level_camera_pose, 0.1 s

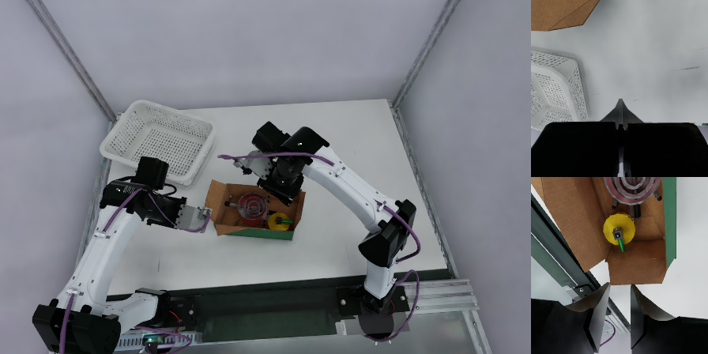R 58 749 343, -19 98 4, 39 3 92, 29. L -260 784 308, 24 95 18, -23 24 -94, 0. Camera 959, 0 88 48, 100 0 0
R515687336481598504539503592029 L435696327524595518477524406000

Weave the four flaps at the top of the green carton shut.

R517689337481598501562511578034 L435696327524595518477523406000
